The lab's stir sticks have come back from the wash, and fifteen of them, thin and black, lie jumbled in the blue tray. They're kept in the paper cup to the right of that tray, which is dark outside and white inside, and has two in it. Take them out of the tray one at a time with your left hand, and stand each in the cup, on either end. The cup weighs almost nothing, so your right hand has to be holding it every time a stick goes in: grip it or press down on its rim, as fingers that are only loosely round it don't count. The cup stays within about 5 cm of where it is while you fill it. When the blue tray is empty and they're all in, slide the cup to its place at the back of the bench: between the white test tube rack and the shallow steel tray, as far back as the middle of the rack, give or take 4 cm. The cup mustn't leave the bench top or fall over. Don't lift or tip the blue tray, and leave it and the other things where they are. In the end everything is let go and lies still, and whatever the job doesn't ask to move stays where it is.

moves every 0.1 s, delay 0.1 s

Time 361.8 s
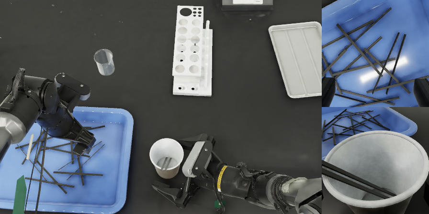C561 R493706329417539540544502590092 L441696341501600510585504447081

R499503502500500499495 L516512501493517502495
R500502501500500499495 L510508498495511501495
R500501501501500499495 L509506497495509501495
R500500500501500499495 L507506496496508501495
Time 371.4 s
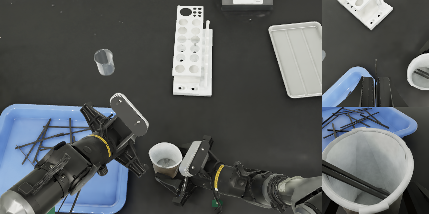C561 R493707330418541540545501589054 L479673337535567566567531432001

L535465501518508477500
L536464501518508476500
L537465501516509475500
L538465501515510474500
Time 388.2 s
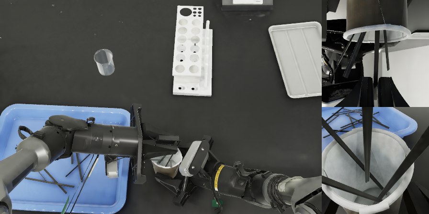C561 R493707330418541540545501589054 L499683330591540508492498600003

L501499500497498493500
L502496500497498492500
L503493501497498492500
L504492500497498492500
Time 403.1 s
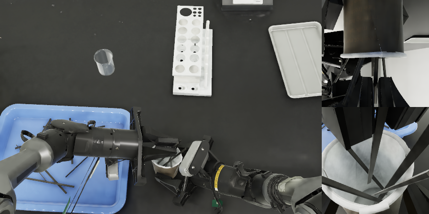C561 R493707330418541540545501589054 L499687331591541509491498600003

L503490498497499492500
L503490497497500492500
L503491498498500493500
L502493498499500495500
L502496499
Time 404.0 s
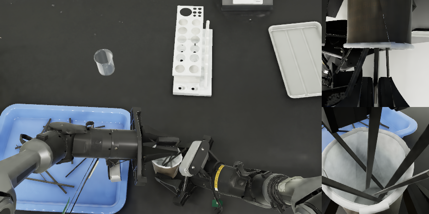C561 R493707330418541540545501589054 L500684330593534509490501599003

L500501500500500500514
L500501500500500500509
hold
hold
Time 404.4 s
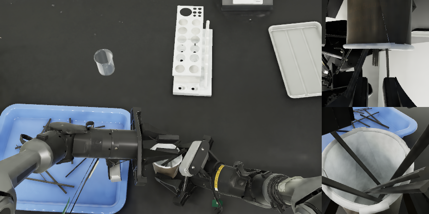C561 R493707330418541540545501589054 L500685330593534509490501599013

hold
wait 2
L496497500506503503500
L492493499513506505500
L487491500519509507500
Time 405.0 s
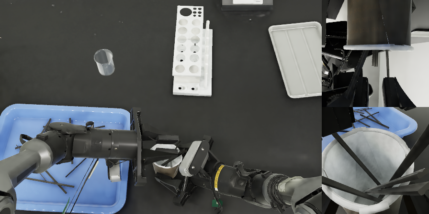C561 R493707330418541540545501589054 L499685330593536508492498600013

L485487502523511509500
L484487504524511510500
L483488504524511510500
L482491505524511511508
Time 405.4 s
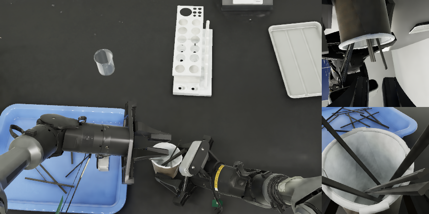C561 R493707330418541540545501589054 L495683330591541506503479598013

L481493507524511511508
L481495508524511512500
L481496509524511513500
L480497510523512513500
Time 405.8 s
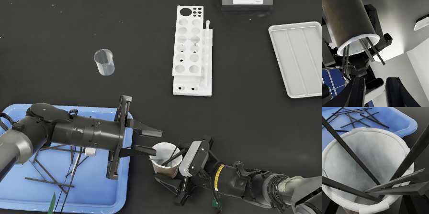C561 R493707330418541540545501589054 L489682331587549504519458589020

L480497512523512513500
L480499513522512514500
L480500513522512514500
L480501513522512515500
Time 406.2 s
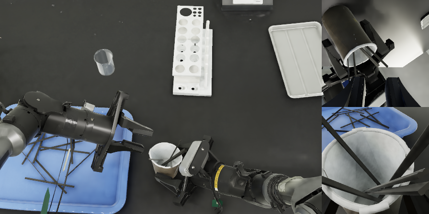C561 R493707330418541540545501589054 L484682333582558502538444574020

L479502514522512515500
L479502515521512515500
L479502516521513515500
L479503517521513515500
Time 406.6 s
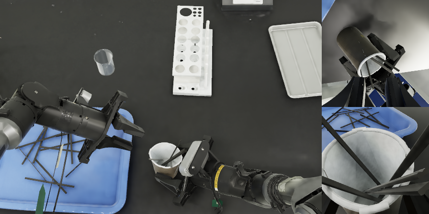C561 R493707330418541540545501589054 L477684334573569500559438552020

L479505517520513516500
L478507518520514516500
L478508519519515516500
L479509519518516516500
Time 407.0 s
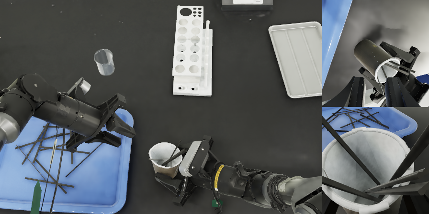C561 R493707330418541540545501589054 L472685336563578499575440529020

L480510519518516517500
L480510519517516517500
L480510519517517517500
L481510519517518517500
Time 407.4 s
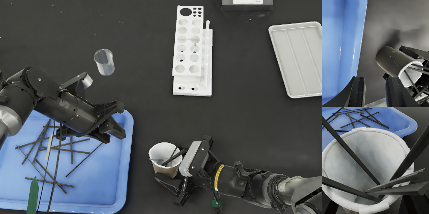C561 R493707330418541540545501589054 L466689338550586498586450506020

L481510519516519517500
L482510520515519517500
L482510520515519517500
L483510519514520517500
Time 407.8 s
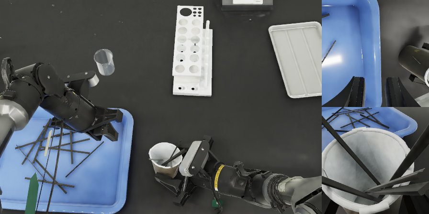C561 R493707330418541540545501589054 L461693340537593497591463483020

L483511519513521517500
L483511519512522517500
L484511519512522517500
L487506517510516513500
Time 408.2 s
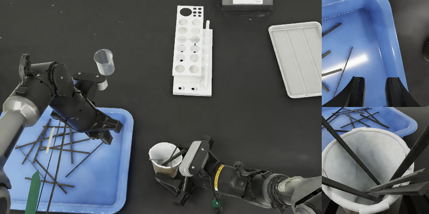C561 R493707330418541540545501589054 L457697341522597495589478460020

L489505517509515512500
L490504517509514511500
L490505516509515511500
L492502514508511509500
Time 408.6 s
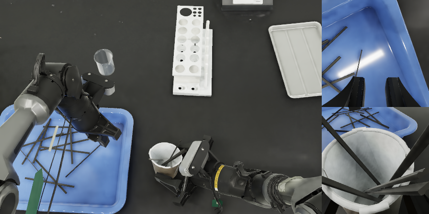C561 R493707330418541540545501589054 L455700342514599494585485449020

L493502515508512509500
L493502516508513509500
L493503515508515510500
L493503515508513510500
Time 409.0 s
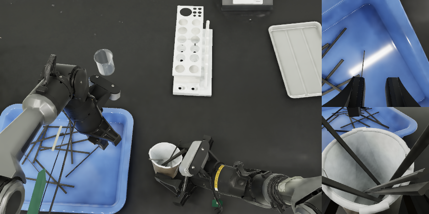C561 R493707330418541540545501589054 L455703342508599493579489440020

L493499515508509508500
L494497515508506506500
L494495516508504504500
L495495515508504504500
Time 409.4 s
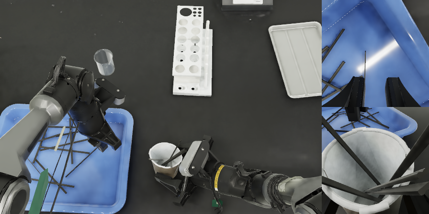C561 R493707330418541540545501589054 L454704341503600493575493435020

L495495515508504504500
L495495515508504504500
L496495514507503503500
L498496512506502501500
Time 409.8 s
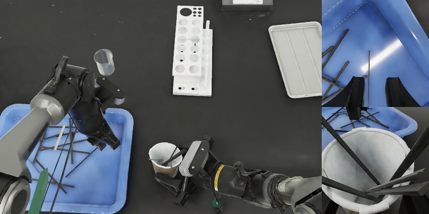C561 R493707330418541540545501589054 L453704343501600494574496433020

L500497510505501500500
L501498506504500500500
L501498504
L500498502
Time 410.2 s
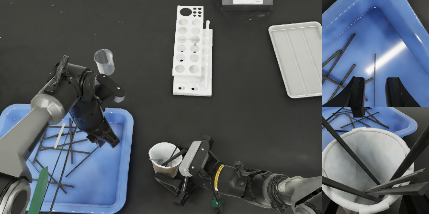C561 R493707330418541540545501589054 L453703345500600498573499431020

hold
hold
hold
hold
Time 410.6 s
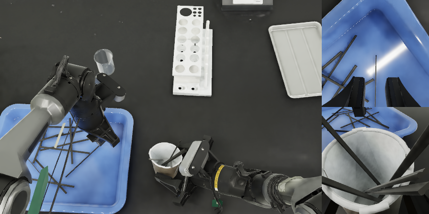C561 R493707330418541540545501589054 L453703345500600499573499431020

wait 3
L501516500
L502531500
L502533500
L502533498
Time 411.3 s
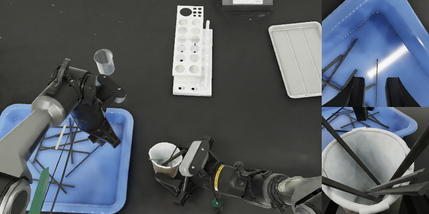C561 R493707330418541540545501589054 L453708346500600501573500432020

L502531498
L501525498
L501521498
L501514497498501500495
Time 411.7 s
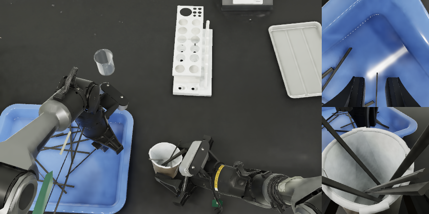C561 R493707330418541540545501589054 L454715346500600501573500432020

L501509497498501500495
L501507497498501500495
L500506496498501500495
L500506496498501500495
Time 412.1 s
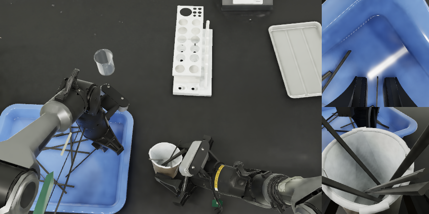C561 R493707330418541540545501589054 L454716346500600501573500432013

L501507496498501500495
L501506497498501500495
L501504498499501500495
L501504497
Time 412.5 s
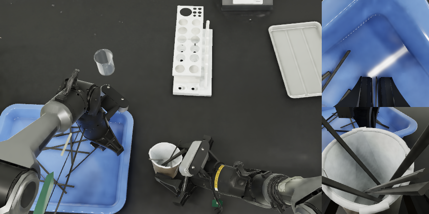C561 R493707330418541540545501589054 L454716346500600501573500432002

L501504497
L501504497
L500504497
L500498498
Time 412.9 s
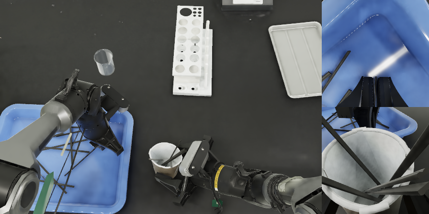C561 R493707330418541540545501589054 L454716346500600501572500431001

L500492498
L500484498
L501476499
L501467500
L501457504
L500463505503499499500
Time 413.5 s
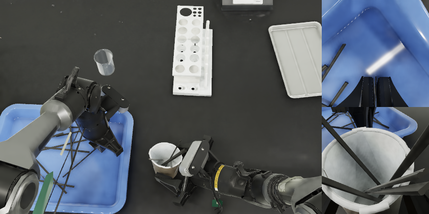C561 R493707330418541540545501589054 L454713344499600497572498431001

L500473505503499499500
L500482504
L499485505503499499500
L499485505503499499500
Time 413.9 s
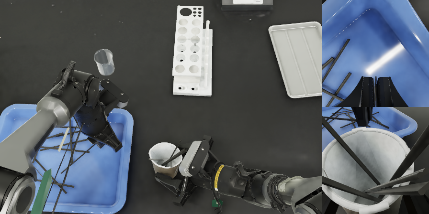C561 R493707330418541540545501589054 L454709344500600497572498431001

L499485505503499499500
L499488504
L499492503
L499497502
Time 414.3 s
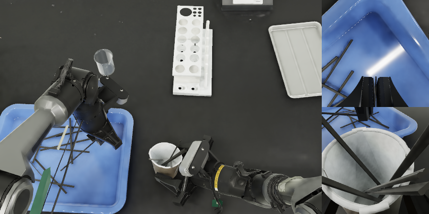C561 R493707330418541540545501589054 L454706345500600499572499431001

L499499501
hold
hold
L510488501508500499500
L521476501517502498500
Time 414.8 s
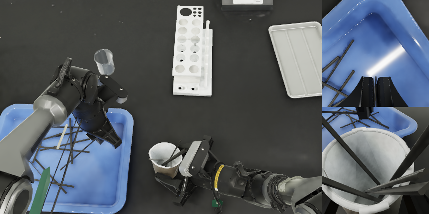C561 R493707330418541540545501589054 L454704345501600500572500431001

L529468500523502497500
L534466500525503496500
L533467500525503494500
L532466500525503492500
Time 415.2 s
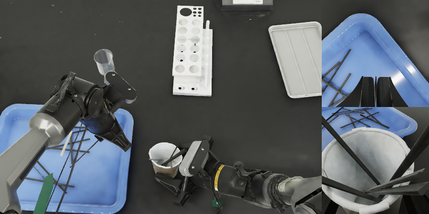C561 R493707330418541540545501589054 L463693344506598521571511430001

L531466501525503490500
L532465501525503489500
L532464501525504487500
L533463501525504486500
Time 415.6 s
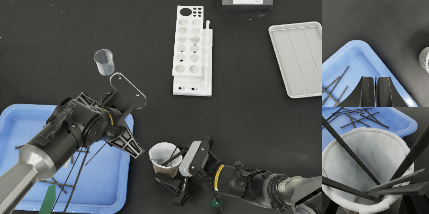C561 R493707330418541540545501589054 L472682341517589543571520433001

L533463501525505484500
L534462501524505482500
L534461502523505481500
L535460501523506480500
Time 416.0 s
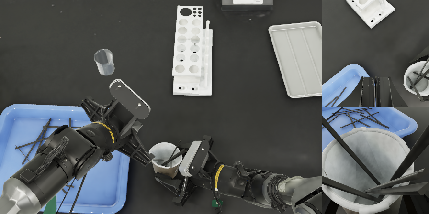C561 R493707330418541540545501589054 L479671338531574560573522435001

L536460501522507478500
L537460501521508477500
L541463501519509476500
L545465501517510474500
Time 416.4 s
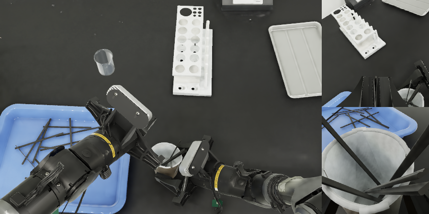C561 R493707330418541540545501589054 L488660337549552570574519435001

L547483504512511473500
L547501507508512473500
L538507504505511481500
L524517500503508488500
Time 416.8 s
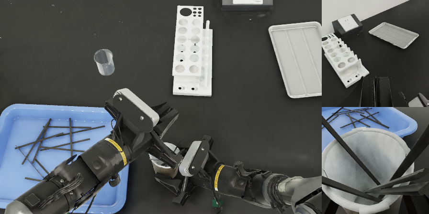C561 R493707330418541540545501589054 L500661337564535569572506431001

L511523498503505490500
L505529498503504491500
L505520500503503492500
L505514500505503493500
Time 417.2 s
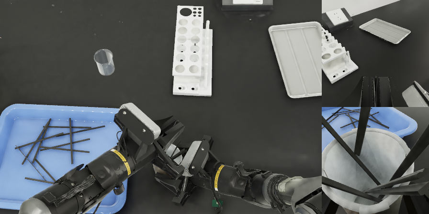C561 R493707330418541540545501589054 L499672336566535567571501429001

L506510500506503494500
L505511499506503494500
L505509499506502494500
L505504501506502494500
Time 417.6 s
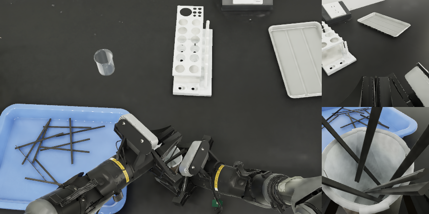C561 R493707330418541540545501589054 L499678334567535566570500429001

L505500501506502494500
L506499501506502494500
L506499501505501494500
L505499502505501494500
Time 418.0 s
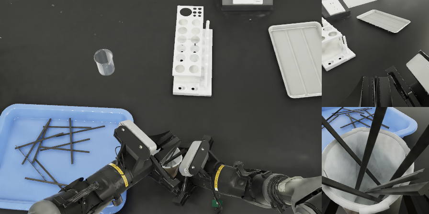C561 R493707330418541540545501589054 L498681334567534566570500428001

L505499501505502494500
L506498501506502494500
L506496501506502494500
L507493502506502495500
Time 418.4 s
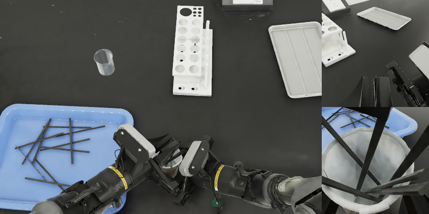C561 R493707330418541540545501589054 L497684333567534566570500429001

L507491502506502494500
L507490502506502494500
L507490503506501494500
L506490503505501495500
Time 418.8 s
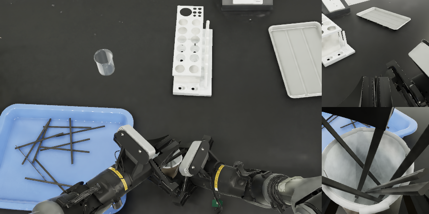C561 R493707330418541540545501589054 L498685333568534566570500428001

L506490502505501495500
L505490501505501496500
L504491501504501496500
L502494500502501497500
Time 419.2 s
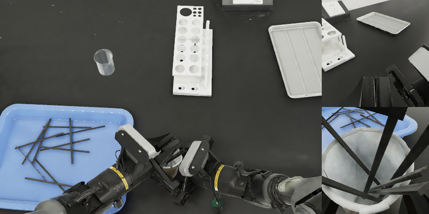C561 R493707330418541540545501589054 L498683334568530567570500428001

L501497500
hold
hold
hold
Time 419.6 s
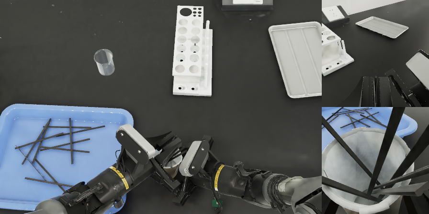C561 R493707330418541540545501589054 L499682334570528566569500428001

hold
hold
hold
hold
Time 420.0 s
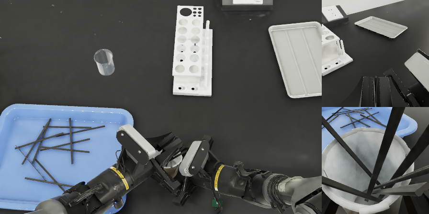C561 R493707330418541540545501589054 L499682334570528566569500427001

L500500500500500501512
L500500500500500501512
L500500500500500500508
hold
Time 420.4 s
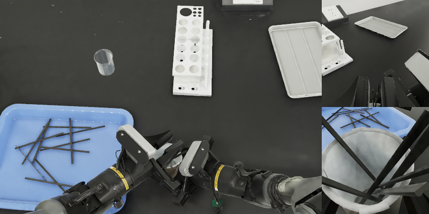C561 R493707330418541540545501589054 L499682334570528566569500427012

hold
hold
L496497498500499501500
L493493495499498502500
L484490493497496503500
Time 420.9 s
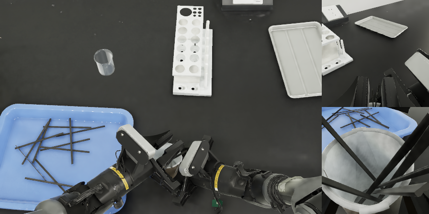C561 R493707330418541540545501589054 L499682334570528566569500428012

L477488493495493504500
L466491496491489505500
L458496499488486507500
L466500500490488505500
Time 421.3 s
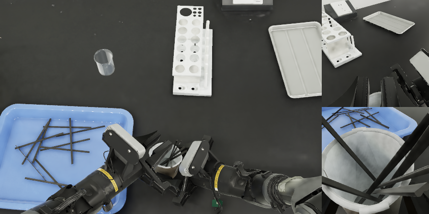C561 R493707330418541540545501589054 L491678332563535570574500433012

L465504501488488505508
L462505502486486505508
L458508504483484506505
L459508504482484507500
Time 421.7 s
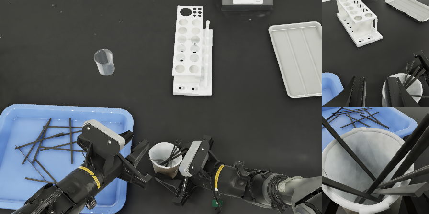C561 R493707330418541540545501589054 L477680333547550572585497447019

L461509504482484506500
L462511503481484505500
L464513503480485505500
L466514502480485505500
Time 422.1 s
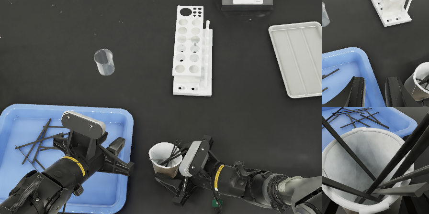C561 R493707330418541540545501589054 L466682334532564569592495462020

L469517501479487505500
L470521500478487505500
L471523499476487505500
L472524498476487505500
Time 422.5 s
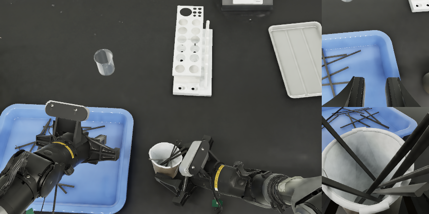C561 R493707330418541540545501589054 L456685336519578560597493478020

L472524496475487504500
L473524495475487503500
L474524494474488503500
L476525492474488502500
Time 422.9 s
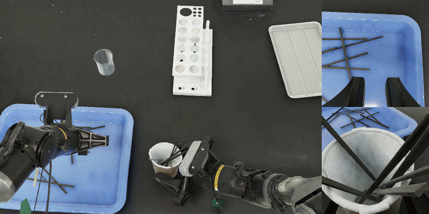C561 R493707330418541540545501589054 L446691338508591541600494495020

L484519490480492502500
L486518488480493502500
L488517488480494501500
L487517488480494501500
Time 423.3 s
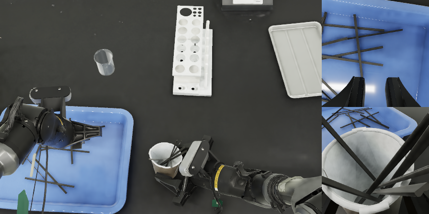C561 R493707330418541540545501589054 L442695339504596528600495504020

L491513486484495501500
L493512485485497501500
L495512484485497501500
L495512484484497501500
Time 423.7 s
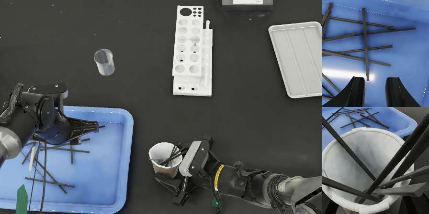C561 R493707330418541540545501589054 L440699340502598518600496509020

L496512484483497501500
L496511483483497501500
L496510482484497501500
L496507482487498501500
